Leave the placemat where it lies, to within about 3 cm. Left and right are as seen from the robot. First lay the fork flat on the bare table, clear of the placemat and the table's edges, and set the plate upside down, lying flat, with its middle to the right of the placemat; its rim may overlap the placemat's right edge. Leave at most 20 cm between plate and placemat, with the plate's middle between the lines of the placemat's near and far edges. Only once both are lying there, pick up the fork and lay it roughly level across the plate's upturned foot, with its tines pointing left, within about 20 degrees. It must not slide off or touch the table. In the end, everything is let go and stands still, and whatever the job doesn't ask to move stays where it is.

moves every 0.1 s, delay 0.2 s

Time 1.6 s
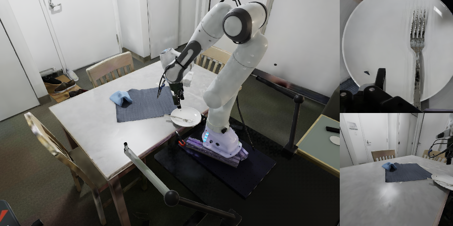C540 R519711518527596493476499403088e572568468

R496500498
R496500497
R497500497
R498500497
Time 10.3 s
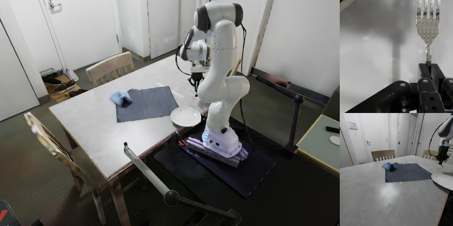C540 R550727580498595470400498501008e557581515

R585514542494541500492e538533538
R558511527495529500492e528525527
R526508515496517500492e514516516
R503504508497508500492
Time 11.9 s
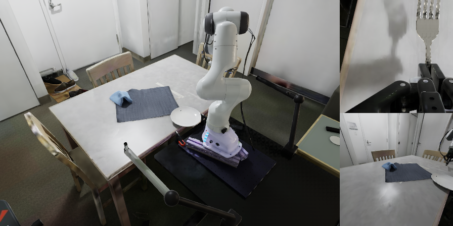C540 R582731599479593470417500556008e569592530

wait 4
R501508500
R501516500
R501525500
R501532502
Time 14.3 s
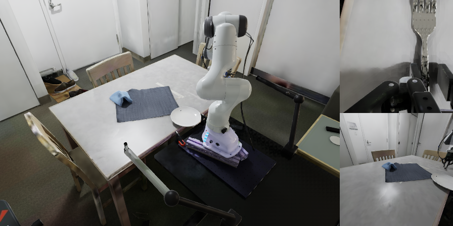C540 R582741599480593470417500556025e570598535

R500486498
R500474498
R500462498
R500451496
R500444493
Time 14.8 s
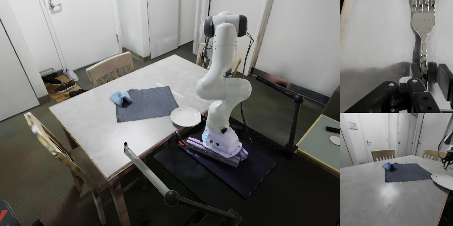C540 R582740600480593470417499556025e570597534

R500454489
R501467488497500499500
R502480486496500498500
R503488486495500498500
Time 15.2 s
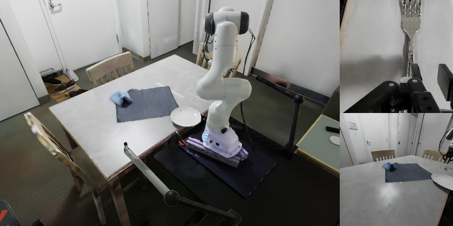C540 R581729602478594473417497555025e570592530

R504490487495500498500
R504489489495500498500
R503489492497501498500
R502491496
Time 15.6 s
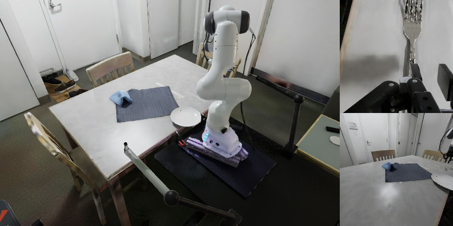C540 R581728600479593472416498555025e570591528

R500494498
R500498499
R500501499
R500502500
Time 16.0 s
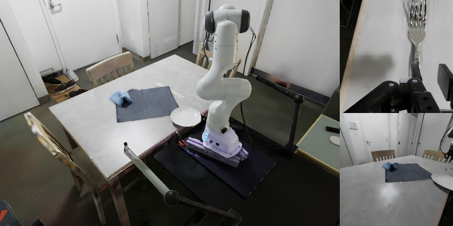C540 R582725599480593470417500556025e569589527

hold
hold
hold
hold
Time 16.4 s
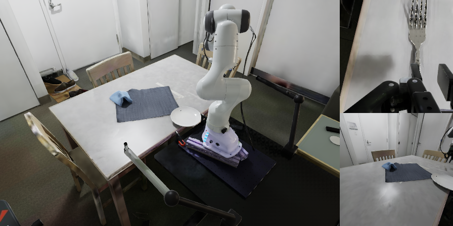C540 R582725598480593470417500556025e569589527

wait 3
R499501500500499501500e500501501
R497502497500497502500e500501501
R494504492499493504500e500501501
R490505486499488507500e500500500
R485507479499484511500e501499499
R481507474499480514500e502498498
R476507469500478517500e502498497
R472506466501476520500e502497496
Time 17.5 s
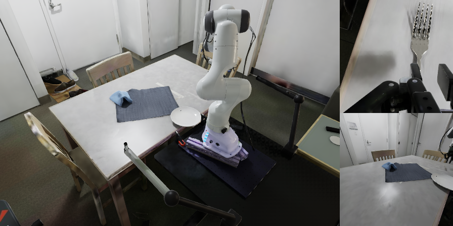C540 R580727594479592466412497547025e569589527

R470505463502474523500e503495495
R469502460502473525500e503494493
R467500458503473527500e504493492
R467497457504473528500e505492491
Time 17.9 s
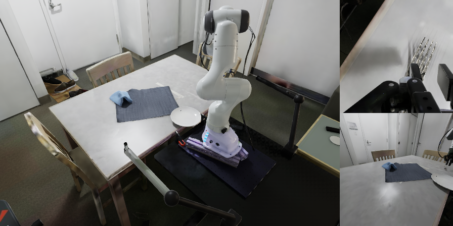C540 R573730584473587459405482524025e569589527

R466495456505473529500e505491490
R467494456506473530500e505491489
R467492457507474530500e504491489
R468491458508476530500e504491489
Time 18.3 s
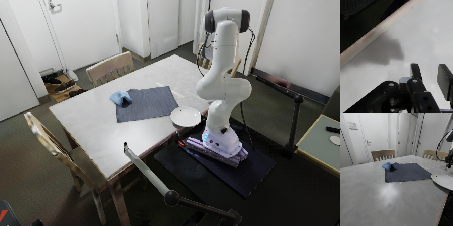C540 R565732571466580450409459497025e569589526

R469490461509478530500e504491489
R471489463509480529500e504491489
R473488466509482527500e504492490
R475488470508485525500e504492490
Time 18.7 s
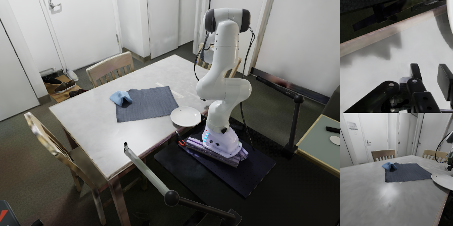C540 R556731558459572444427437474025e569587525

R478488475508487523500e504493491
R481489480507490520500e504494492
R485490486507493517500e504494492
R488490491505496513500e504495493
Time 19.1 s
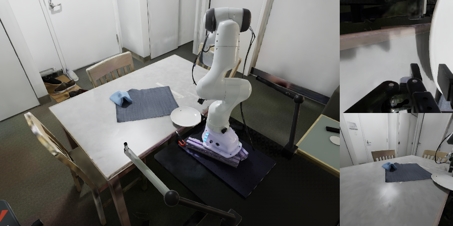C540 R551730548454565440447425460025e569586524

R491491497504498509500e504495493
R493492500504499507500
R493492502504500506500
R494492502503501505500
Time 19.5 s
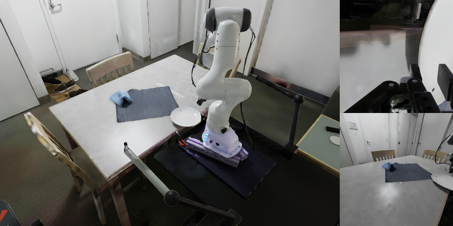C540 R549729544452562438456422456025e569586523

R494493502503501505500
R494493502503501505500
R496494502502501504500
R497496501501501503500
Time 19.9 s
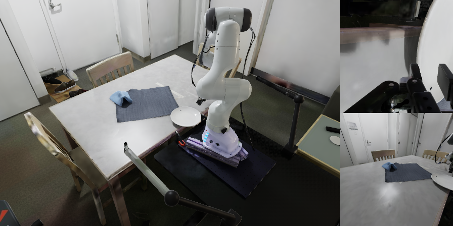C540 R548729545451562439458422454025e569586523

R499498501
hold
hold
hold
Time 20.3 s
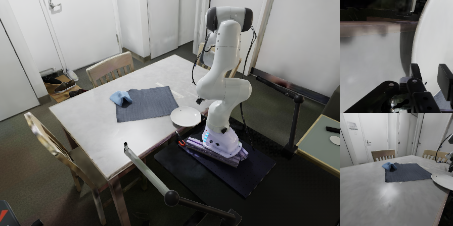C540 R547727545448561440460421454025e570585522

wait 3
R496509496
R493517492
R488529486
R485540483
R486537483
R488530485
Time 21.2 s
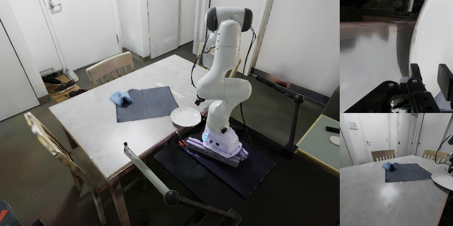C540 R544730542447560440461420455025e570586523

R490520488502499498500
R492514491503499497500
R496510495503499497500
R498508498503499497500
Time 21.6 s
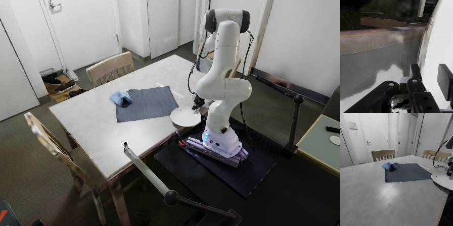C540 R540736537447559439461419456025e569589526

R500506500503499498475
R501506501502500498475
R501505501502500498477
R501505501502500498486
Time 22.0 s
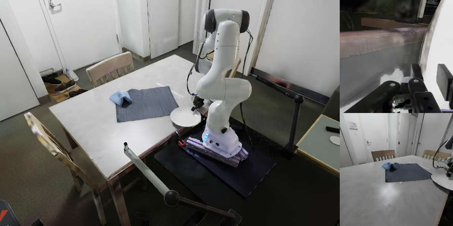C540 R539737536447559439461420455018e568589527

R501505501502499498493
R501505501502499498493
R501504501502499498493
R502504501
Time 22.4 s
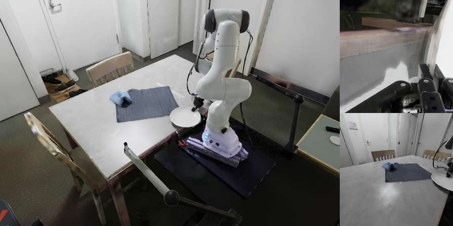C540 R539737536447560440461420455007e568589526

R502504501
R502504500
R502503500
R502493500
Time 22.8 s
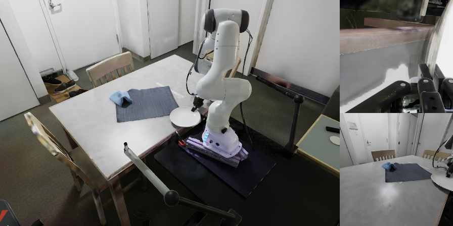C540 R539738536448561440461421453007e567588526

R502483500
R502466500501500498492
R502451500
R502439500501501498493
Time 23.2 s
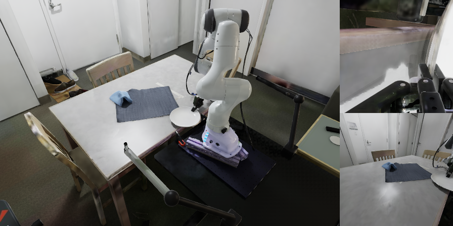C540 R539737536449562441460422452007e567587524

R502430499
R502441495
R501454491496500500494
R500468489494500501494
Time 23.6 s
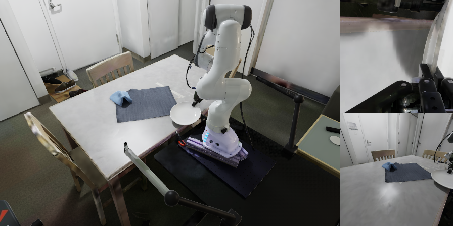C540 R539727539450567445458426448006e566580515

R500477488493500501494
R500480489492500501494
R500481491492500501494
R499481492493499502494
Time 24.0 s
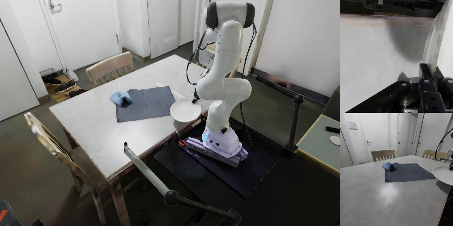C540 R539722538451568446457427447006e566576508

R498483494494499503494
R497487496496499503494
R497492496497500502494
R498497497
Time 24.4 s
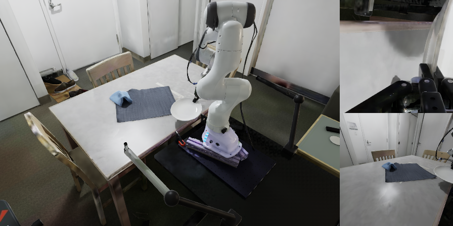C540 R540719537451566444457425450006e566575507

R499499498
hold
hold
hold
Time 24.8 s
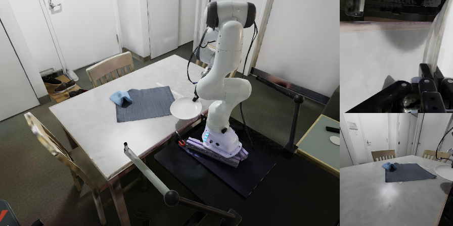C540 R539717536450565442458424451006e566575506

R499502500
R499502500
R499502500
R499502500
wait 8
R500495506504500497494
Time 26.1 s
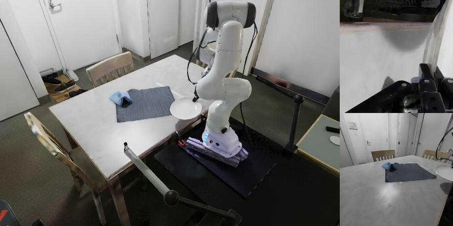C540 R539717536450564442458423452006e566575506

R500489510507500493494
R500479517513500488494
R500469521518501483494
R499461522522501480494
R498458518523502479494
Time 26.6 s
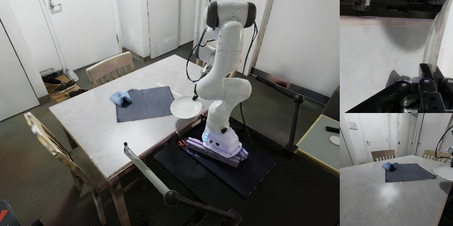C540 R540715540454570446454428447006e566574502

R499458515524502479494
R500460515524502480494
R501462516524502480494
R502464517524502480494
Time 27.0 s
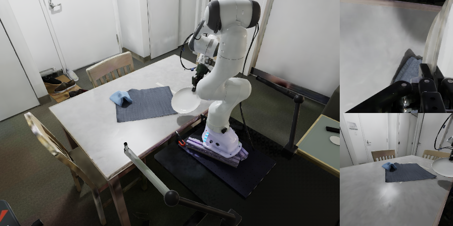C540 R539704549469587461442451435006e563569484

R501466519525502481494
R500467520525502481494
R500469521525502481494
R500471523525502481494
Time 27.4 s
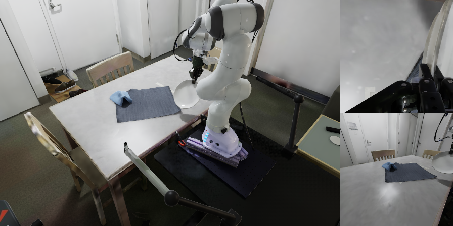C540 R539694556488597481435478428006e561568467

R500475524525502482494
R500478526525502482494
R500482527524501482494
R499484528524501482494
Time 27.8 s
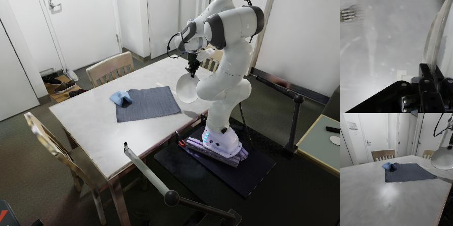C540 R538686562508600503433507427006e558569456

R497488528524500482494
R496490529524500482494
R495495529524500482494
R493498530524499482494
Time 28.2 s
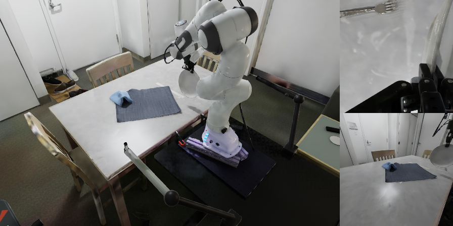C540 R537682570528593523436536432006e552571452

R491503531524499482494
R488506531523499483494
R485511533522499483494
R482514534522498483494
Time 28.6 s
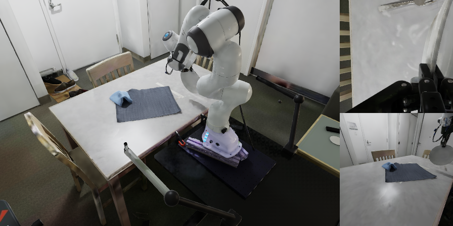C540 R536684577547578542446562443006e541573454

R481517536521498483494
R482518536521498482494
R484518536522498480494
R485517536523498478494
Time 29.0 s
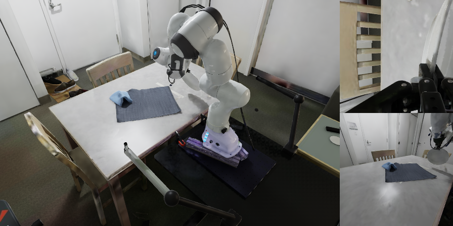C540 R532691585559560555458580458006e524580461

R488519537523498476494
R491520539523498476494
R498519535518498481494
R503518531513498487494
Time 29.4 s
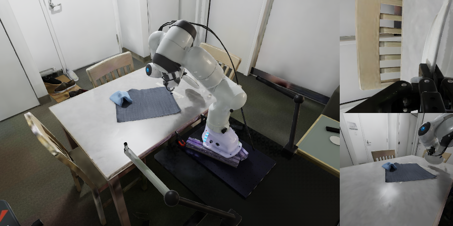C540 R528699592567539563472592473006e504596464

R505514525509499492494
R503511520506499496494
R499510516503498499494
R497511512502498500494
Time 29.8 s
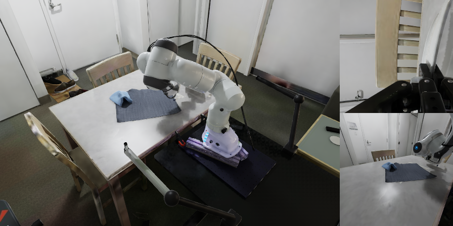C540 R530707599571523567485597483006e491615466

R496506509
R496502508
R496500507502498501514
R496500506502499502512
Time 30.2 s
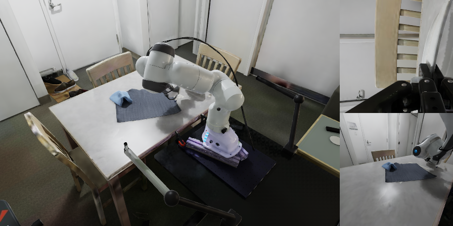C540 R531710601571521567486598484006e489619467

R496500505502499502512
R496500505
R497500505
R498499504
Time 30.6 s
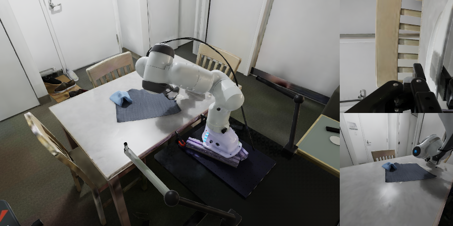C540 R531710601571521567486598485018e489620467

R499499503
hold
hold
hold
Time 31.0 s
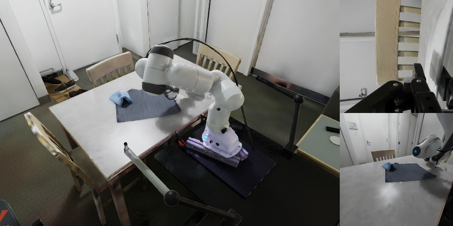C540 R530710602570521568485598486018e488622467

R499499498
R499499498500499500516
R499498497500499500516
R498502496500500500527
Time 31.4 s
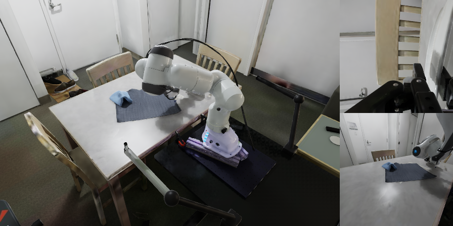C540 R530710603570521568485598486019e488622467

R498507494499500499519
R498513493499500499523
R497519492499501499515
R496527492498501501514
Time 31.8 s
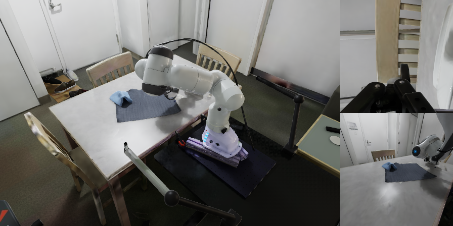C540 R529711602570521569485598486046e488623466

R495531493497501502507
R496535495495501505500
R497538497493501507500
R499538500491501510500
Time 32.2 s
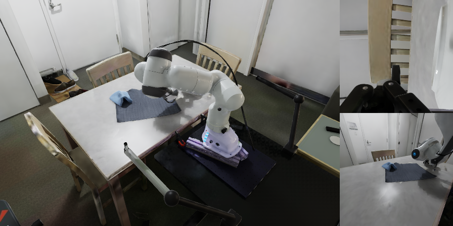C540 R527717599569523568484597484062e487625466

R501537501489501511500
R501534501487502512500
R501532500486502513500
R499523497485502513500
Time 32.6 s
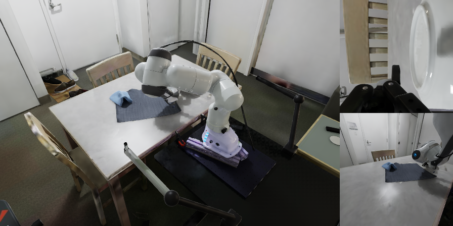C540 R527727599566533567476594477062e487626470

R496515495484501513500
R492509490484501513500
R491506486484501513500
R487504480484501512500
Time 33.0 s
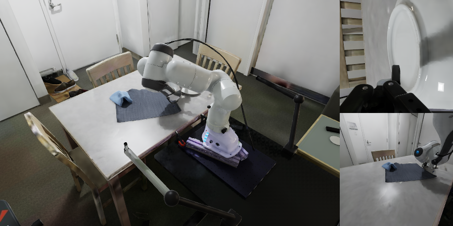C540 R527733601562547563466588468062e488623477

R484503476485501511500
R479489472484501513493
R476475469482501515493
R481460472480500517479
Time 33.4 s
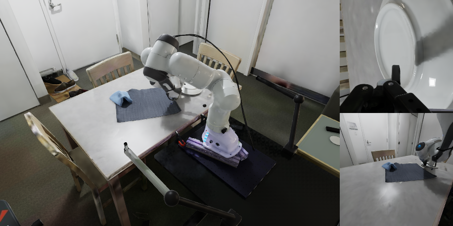C540 R524734599557558558458581460061e493613482

R488448476478500519485
R496459479481501515487
R499475480485501511500
R499490481489500506500
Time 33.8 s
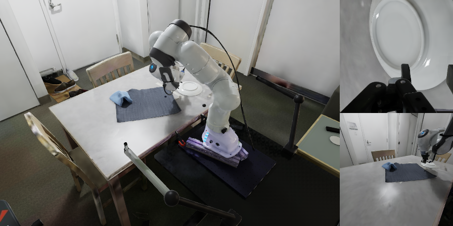C540 R519724596548571551448570451041e504597484

R498498483493499502500
R498501486495499500500
R498501489496499499500
R498500492496499499500
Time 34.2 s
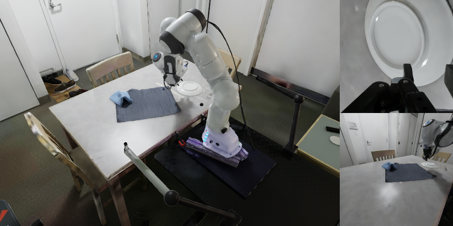C540 R519719594543579544442562447039e515586487

R498499495
R499498498
hold
hold
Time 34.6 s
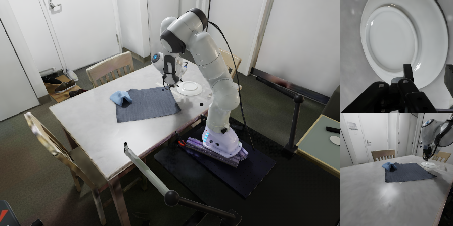C540 R518719591544579542444561444039e516585487

R502501501
R501501501
hold
hold
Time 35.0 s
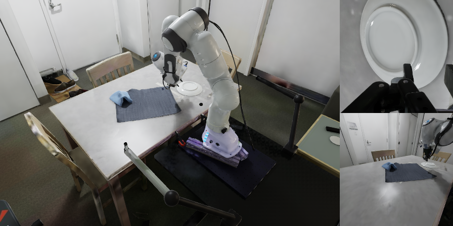C540 R519719591543580541443560444039e518584487

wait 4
R501497503502501501500e499500499
R502489508503503503500e505496498
R505476516506507506500e513491498
R508461524508511511500e524484497
R512447530510516516500e536477496
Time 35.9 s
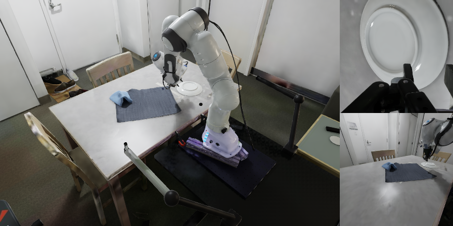C540 R519718592543580541442560445039e519584487

R518440531511520520500e548472496
R526439530511524523500e559470498
R535445525509527526500e568471502
R545455520506530528500e576473505
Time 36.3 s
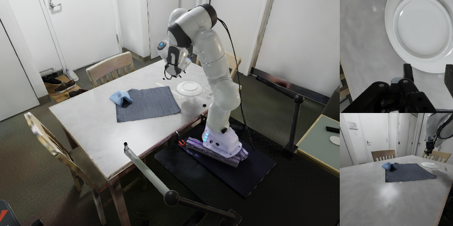C540 R525704602539581543427556460039e527579487

R552470513503532529500e582478510
R557487506499534529500e586485515
R558507499496535529500e588492520
R557526492492535529500e586500525
